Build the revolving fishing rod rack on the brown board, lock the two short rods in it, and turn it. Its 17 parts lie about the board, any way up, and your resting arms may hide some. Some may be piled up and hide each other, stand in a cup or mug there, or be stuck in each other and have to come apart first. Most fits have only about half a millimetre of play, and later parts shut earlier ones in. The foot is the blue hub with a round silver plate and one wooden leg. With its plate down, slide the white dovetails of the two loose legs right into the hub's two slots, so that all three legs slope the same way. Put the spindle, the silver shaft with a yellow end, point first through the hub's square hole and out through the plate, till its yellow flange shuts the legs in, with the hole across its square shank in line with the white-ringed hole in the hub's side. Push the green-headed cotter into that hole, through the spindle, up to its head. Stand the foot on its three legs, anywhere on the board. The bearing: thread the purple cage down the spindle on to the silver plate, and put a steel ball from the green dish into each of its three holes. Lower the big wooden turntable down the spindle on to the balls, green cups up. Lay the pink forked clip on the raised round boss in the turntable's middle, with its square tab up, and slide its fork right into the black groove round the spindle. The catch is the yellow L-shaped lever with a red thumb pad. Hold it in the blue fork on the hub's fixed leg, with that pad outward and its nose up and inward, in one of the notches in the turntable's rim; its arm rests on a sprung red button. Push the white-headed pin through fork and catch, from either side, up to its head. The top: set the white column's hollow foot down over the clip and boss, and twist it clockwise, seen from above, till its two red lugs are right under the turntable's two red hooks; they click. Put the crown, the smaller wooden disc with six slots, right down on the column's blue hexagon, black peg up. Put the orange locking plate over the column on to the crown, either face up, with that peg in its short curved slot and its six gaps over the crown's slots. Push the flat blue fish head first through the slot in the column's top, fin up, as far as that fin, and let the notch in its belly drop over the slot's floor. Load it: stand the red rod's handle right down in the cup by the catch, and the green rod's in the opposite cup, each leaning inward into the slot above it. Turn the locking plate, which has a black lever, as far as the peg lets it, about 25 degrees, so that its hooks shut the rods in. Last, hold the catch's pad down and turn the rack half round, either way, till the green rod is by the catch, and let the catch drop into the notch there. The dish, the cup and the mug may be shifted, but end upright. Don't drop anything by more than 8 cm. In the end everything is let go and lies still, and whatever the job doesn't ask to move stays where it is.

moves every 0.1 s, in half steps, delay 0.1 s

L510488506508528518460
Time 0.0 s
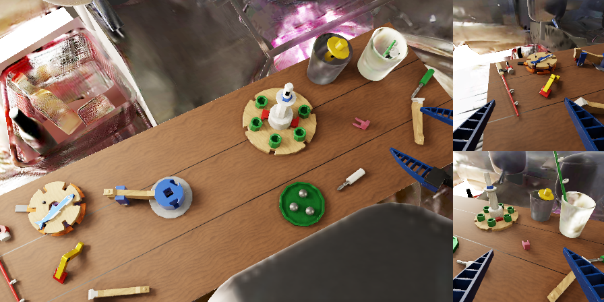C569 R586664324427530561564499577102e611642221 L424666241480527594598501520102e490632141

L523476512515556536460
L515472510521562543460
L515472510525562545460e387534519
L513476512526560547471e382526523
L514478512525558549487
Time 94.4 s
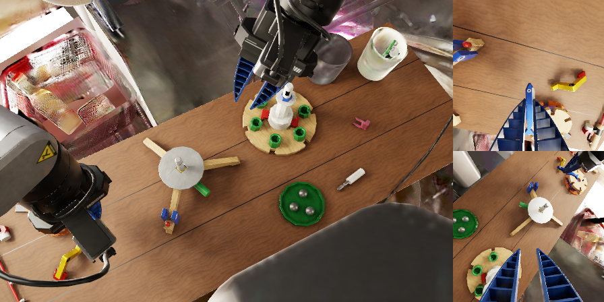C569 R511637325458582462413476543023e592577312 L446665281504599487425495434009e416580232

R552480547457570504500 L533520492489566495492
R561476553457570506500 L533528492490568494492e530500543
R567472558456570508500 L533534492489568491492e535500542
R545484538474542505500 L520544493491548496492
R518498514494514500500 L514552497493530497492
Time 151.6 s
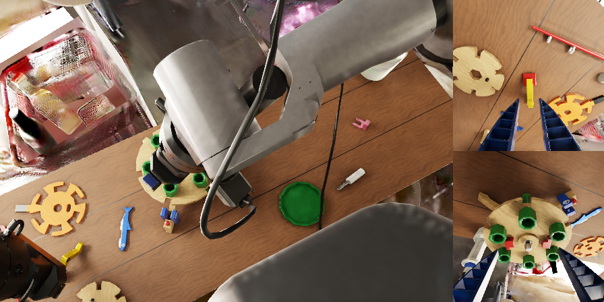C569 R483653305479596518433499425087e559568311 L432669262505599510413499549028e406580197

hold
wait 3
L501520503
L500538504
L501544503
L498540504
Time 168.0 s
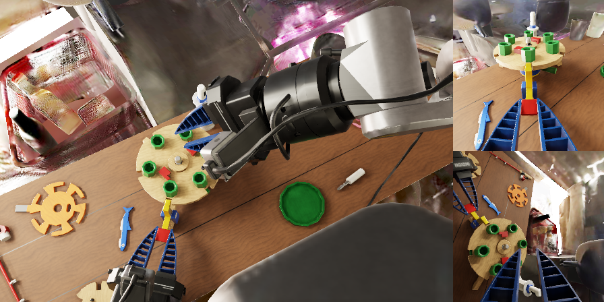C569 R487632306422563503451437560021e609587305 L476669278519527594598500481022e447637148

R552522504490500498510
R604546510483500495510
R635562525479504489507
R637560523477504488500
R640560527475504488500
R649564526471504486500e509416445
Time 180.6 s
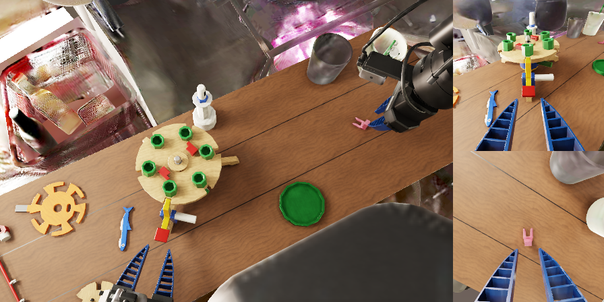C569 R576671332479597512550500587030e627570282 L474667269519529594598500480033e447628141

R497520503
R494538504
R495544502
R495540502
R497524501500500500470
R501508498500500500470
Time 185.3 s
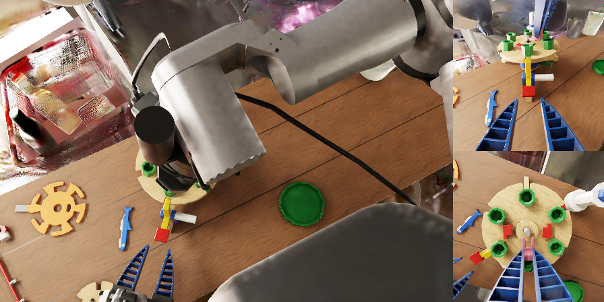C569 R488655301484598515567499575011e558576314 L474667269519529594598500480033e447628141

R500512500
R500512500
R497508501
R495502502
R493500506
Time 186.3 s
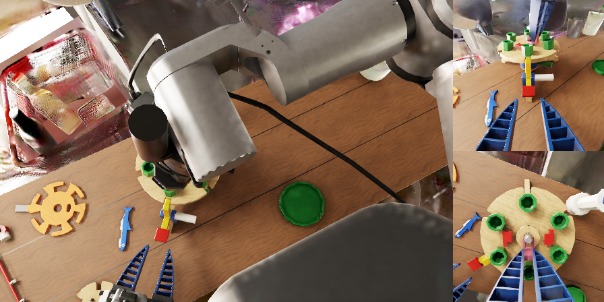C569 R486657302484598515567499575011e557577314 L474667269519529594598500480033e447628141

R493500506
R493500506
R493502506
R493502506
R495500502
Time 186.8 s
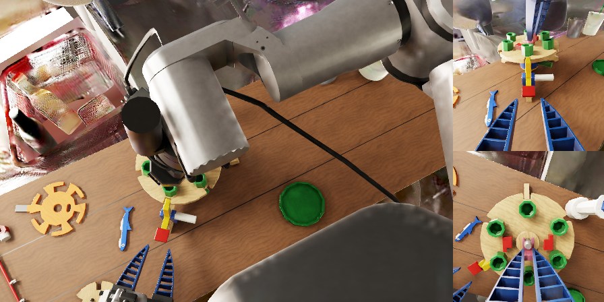C569 R484657304484598515567499575011e556578313 L474667269519529594598500480033e447628141

R497500501
hold
hold
R500500500500500500514
R500500500500500500514
R500500500500500500512
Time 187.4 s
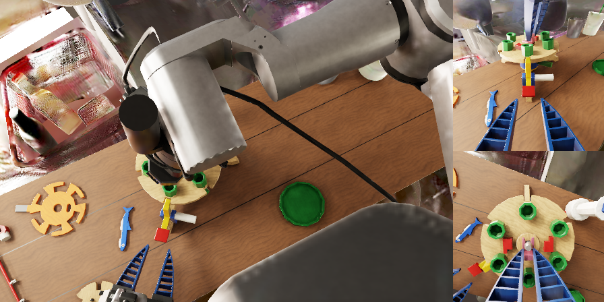C569 R484657304484598515567499575017e556578313 L474667269519529594598500480033e447628141

hold
hold
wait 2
R503482497
R507464494
R526438511496514505519
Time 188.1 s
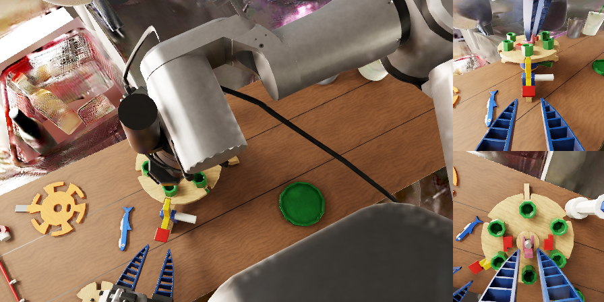C569 R485655303485598515567499574024e558577313 L474667269519529594598500480033e447628141

R547422528490528509519
R567426558483548515511
R578440573477562519500
R576464578473568519500e621516495
R565478574471570518500e599524491
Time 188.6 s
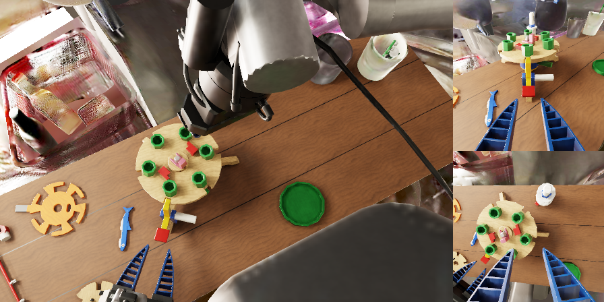C569 R499639314478597508588516544041e577572313 L474667269519529594598500480033e447628141

R551494566465570516500
R541502564464570514500
R526514558463570511500
R518522552464570509500
R503534545463568506500
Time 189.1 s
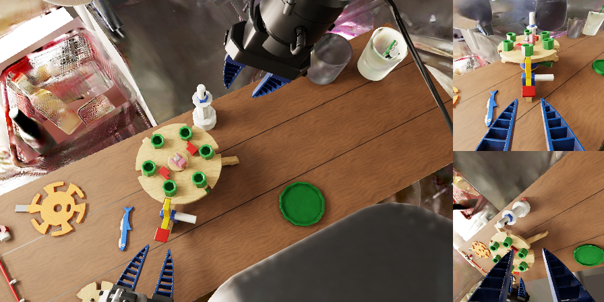C569 R508639329466594495592532478041e593577312 L474667269519529594598500480033e447628141

R494542541461568506500
R477558530457566504500e484552513
R466568525456564502500e472560515
R451574510461556501500
R443574503465548501500
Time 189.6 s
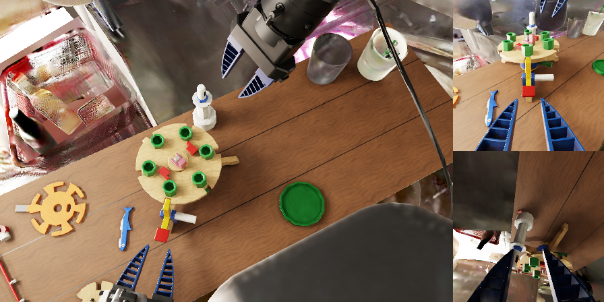C569 R503651338457589485559516421041e590587314 L474667269519529594598500480033e447628141

R447568492472534499500
R456560491479524498500
R475534492489512500500
R493514497
hold
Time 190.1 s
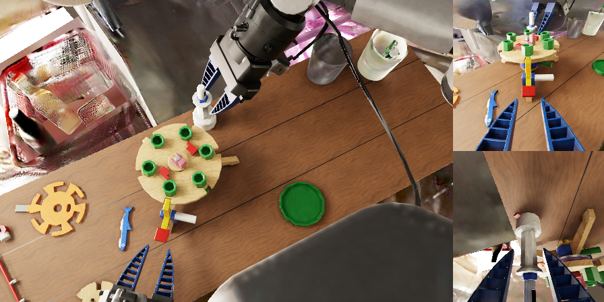C569 R493664337453586480539500408041e582595316 L474667269519529594598500480033e447628141

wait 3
R495516496
R488534493
R485542490
R484538491
R491522496501500498460
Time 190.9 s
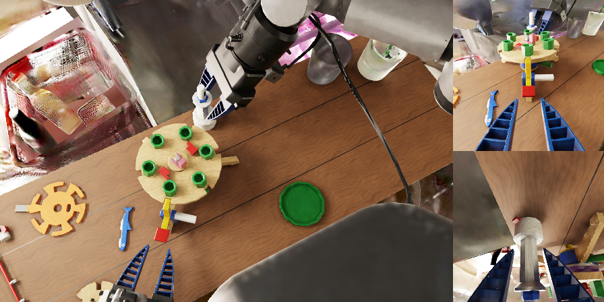C569 R490670336452585480539500408041e581598316 L474667269519529594598500480033e447628141

R498510499501500498460
R502502501501500498472
R500502500500500500478
R500502500500500500478
R500500500500500500478
R500478500
R500456500
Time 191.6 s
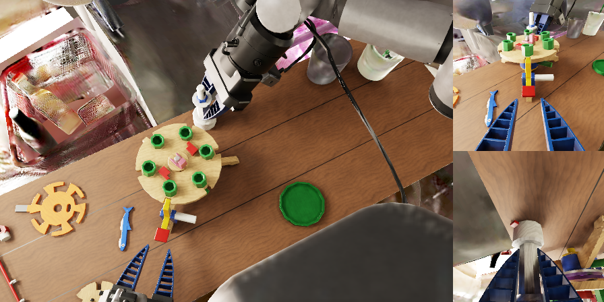C569 R490671335453586480538499408024e580599316 L474667269519529594598500480033e447628141

R497462501
R497484501
hold
hold
R532452496500496500490
R564406491500492500490
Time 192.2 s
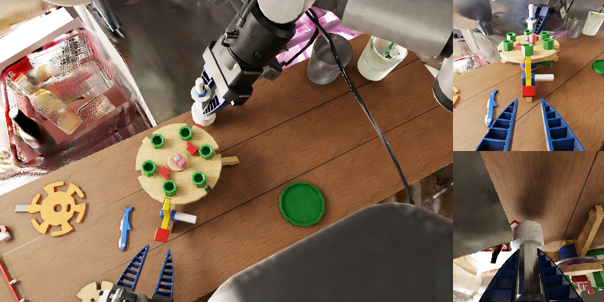C569 R491665335453586479539499408024e581595316 L474667269519529594598500480033e447628141

R562376486504488502490
R548376472502486501490
R504394441501482503490e513470495
R468412420501482503490e488482502
R430458400501482503490
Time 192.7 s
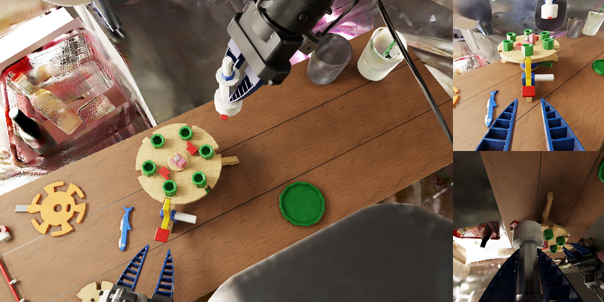C569 R500639326456586474549498413024e589585314 L474667269519529594598500480033e447628141

R410496403501484503490
R412534414500486500490
R419552428500490500490
R456536460500494500490e461530506
R487512484e486518503
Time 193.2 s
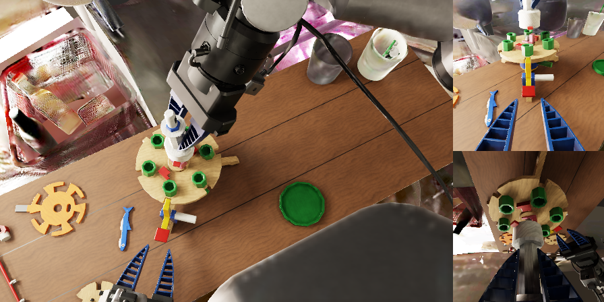C569 R481642306458586469557499418024e577587316 L474667269519529594598500480033e447628141

hold
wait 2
R497500501
R496500500500502500490
R497504501
R498508499
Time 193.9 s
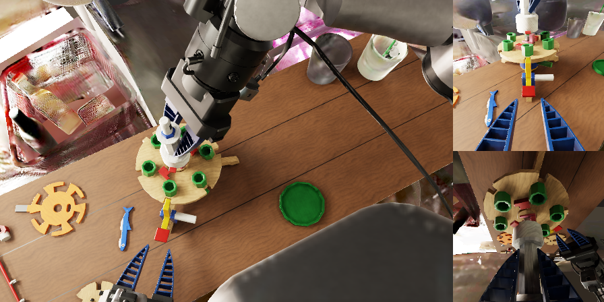C569 R480643305458585469557499418024e576589316 L474667269519529594598500480033e447628141

R500510500
R501510498
R501510498
R501510498
R501512498
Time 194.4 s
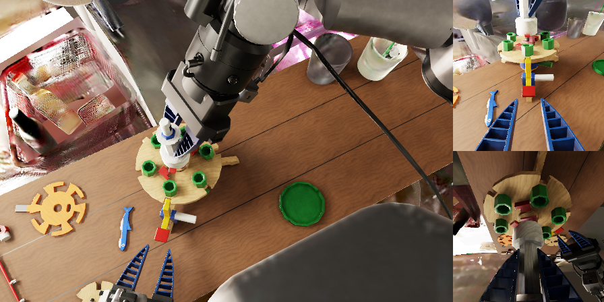C569 R480644305458585469557499418024e576590316 L474667269519529594598500480033e447628141

R501510498
R501510498
R501510498
R501512498
R501510498
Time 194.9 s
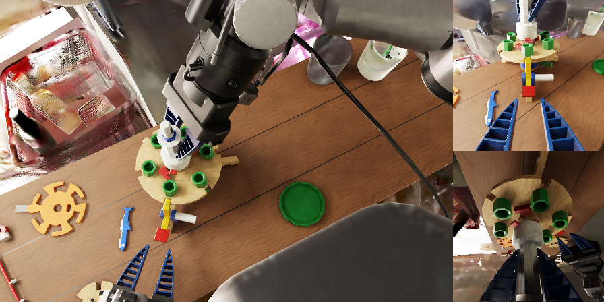C569 R480646305458585469557499418024e576591316 L474667269519529594598500480033e447628141

R499510497
R499510497
R501510498
R501510498
R501510498
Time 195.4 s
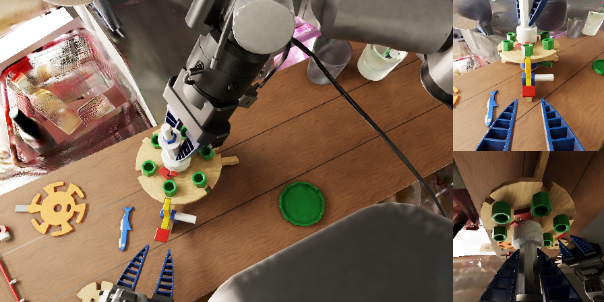C569 R480648305458585469557499418024e576592316 L474667269519529594598500480033e447628141

R501510498
R501510498
R501510498
R500508500
R500500500
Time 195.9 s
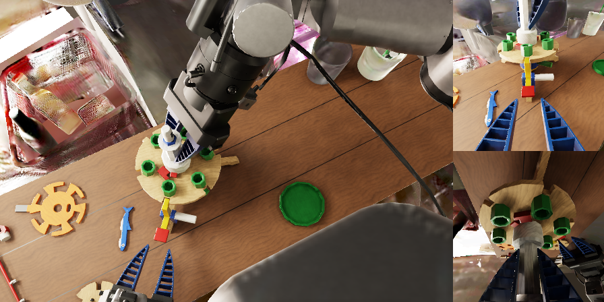C569 R480650305458585469557499418024e576592316 L474667269519529594598500480033e447628141

R500500500
hold
hold
hold
R500502500499512502490
R500506500499526502490
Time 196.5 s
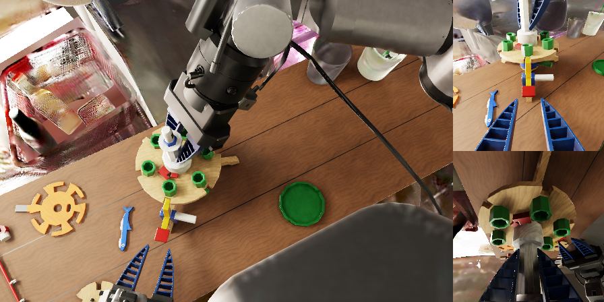C569 R480650305457585470556499417024e576592316 L474667269519529594598500480033e447628141

R502508501500530500490
R503508499500528500490
R504508500500528500490
R504508500501528498490
R504506500501528498490
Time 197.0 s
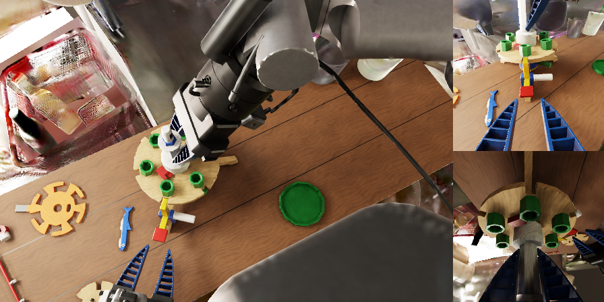C569 R479650305450584482532499405024e583590316 L474667269519529594598500480033e447628141

R504506500501528498490
R506506500501528498490
R506504500501528498490e504502500
R504504500501528498490e500504500
R503504497501528498490
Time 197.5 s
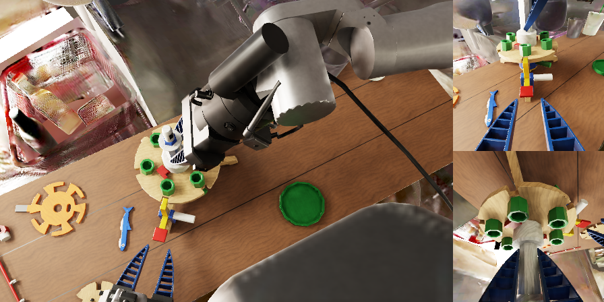C569 R479650306447585497505499400024e585588315 L474667269519529594598500480033e447628141

R503506497501516498490
R503506497
R503506497
R503504497
R500500500
hold
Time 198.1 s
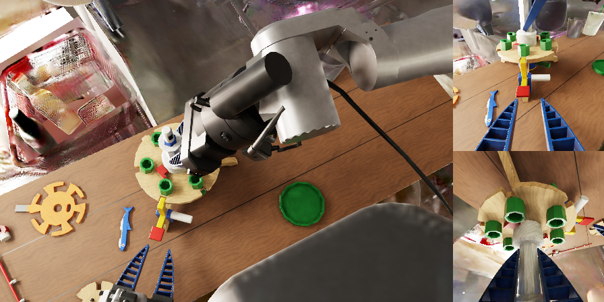C569 R479650306447585502495499400024e584588315 L474667269519529594598500480033e447628141

hold
hold
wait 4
R500500500501500503514
R500500500501500503514
R501500498500500500512
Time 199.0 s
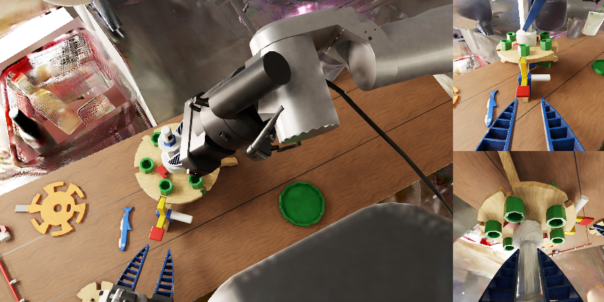C569 R479650306447585502495499400029e584588315 L474667269519529594598500480033e447628141

R502500501
hold
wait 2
R511482500
R522462500
R531448504511496511500 L456528502486502514540
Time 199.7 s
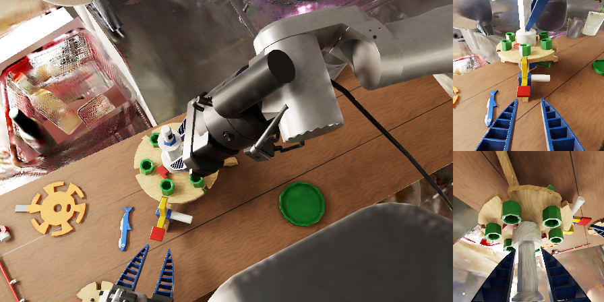C569 R481649306447585502495499400036e587587314 L474667269519529594598500480033e445627143

R534446507520492521500 L410558502473502530540
R535462510531488525500 L382530525470504537540
R530474517537486530500 L378494545469504533535
R528488516542484530500 L398436564477508530523
R527494524544486529500 L416404569479508524509
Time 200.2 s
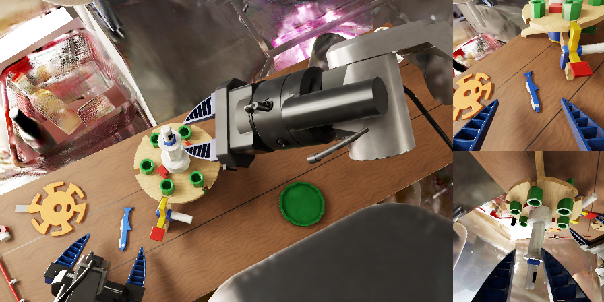C569 R487637310429568516502525403036e605583307 L451673274512555583596516476096e422614156

R527500524548484526500 L445374566482508523500e429328611
R529506529553482524500 L459362559485506522500
R533510524558482522500 L492354540485508522500
R539510520565480520500e564574439 L511348526482508523500
R544506514574478519500e568598422 L551364491470516527500
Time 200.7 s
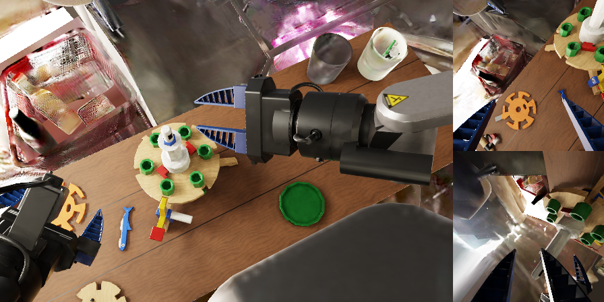C569 R491634316412538529505567426036e619590296 L440644285505572569590526467100e408584181

R549506511581478518500e567632393 L579384461459520531500
R555506514590478513500e555662365 L576462425446530538500e502496680
R560504522593482510500e525686342 L561524397434536545500e522482669
R557500534589484508500e483678357 L531574403437534537500
R550502537592482503500e450656395 L506602412444528527500
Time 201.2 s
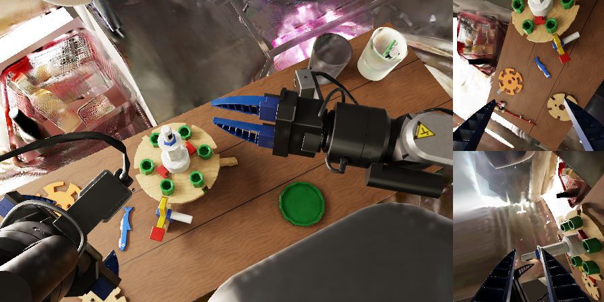C569 R498631315403508522505599485036e628618276 L453636269490594532573529438100e407586212

R547502545588482501500e440608452 L494616413448524518500e510530539
R537492541580480500500 L492618415449524514500e508534527
R531488536578476495500 L485622425454520512500
R530490534577474490500 L484628433458518509500
R530490534575472485500 L491580459472508504500
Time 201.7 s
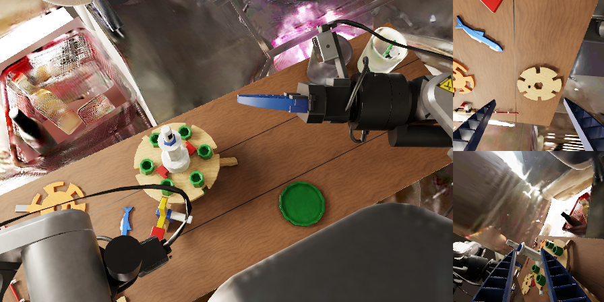C569 R508632322400502501502580560036e618637270 L450665249478597494554506416100e410594223

R530492534575470481500 L499526482488502502500e503488510
R531492536574466476500 Le501462507
R532492537571464473500 L496498500
R534490538567460469500
R534492538563456463500e482388588 Le501470503
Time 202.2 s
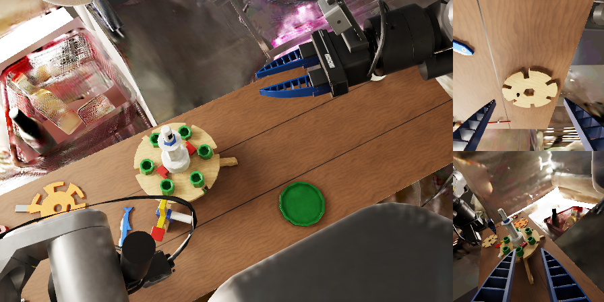C569 R517632329407529478486527595036e613625290 L450672246477596486552500415100e411596225

R541488543556452458500e478344586 Le502460505
R550488546547450452500
R533490535527474470500
R520494521512492486500e488440513
R508496507
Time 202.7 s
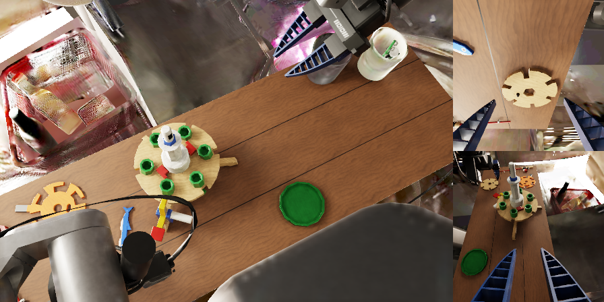C569 R525631337430564468458499591036e608595306 L450672246477596486552500415100e411592226

hold
hold
hold
hold
hold
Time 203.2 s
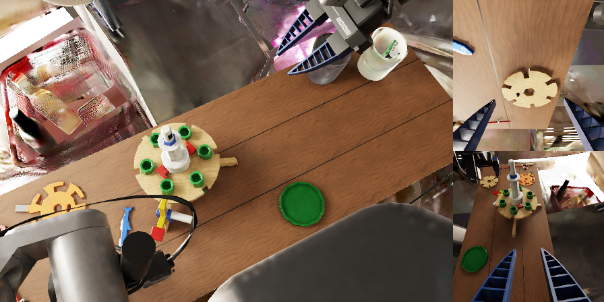C569 R526631337431565468458499591036e608594306 L450672246477596486552500415100e411592226

L512520507
L523538514
L515542506
L499534497e502500505
L487520490e495484491
L478506491
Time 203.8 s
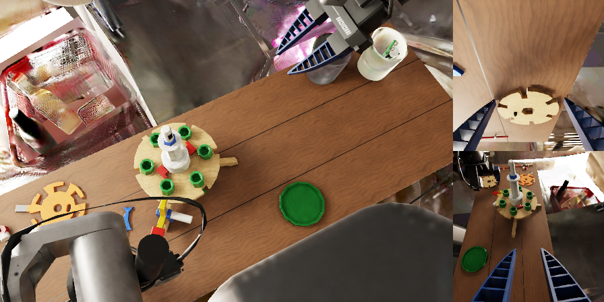C569 R526631337431565468458499591036e608593306 L452680246477596486552500415100e413595229

L477500488
L479500487
L489502491500498500460
L497502497500498500460
L500502500500500500460
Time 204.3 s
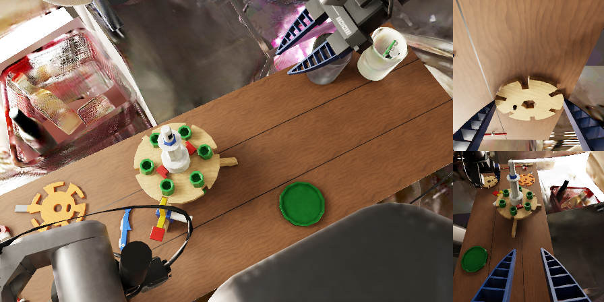C569 R526631337431565468458499591036e608593306 L447680244477596486553500415096e410592225

L500502500500500500460
L500500500500500500460
L500478500
L500458500
L498466506
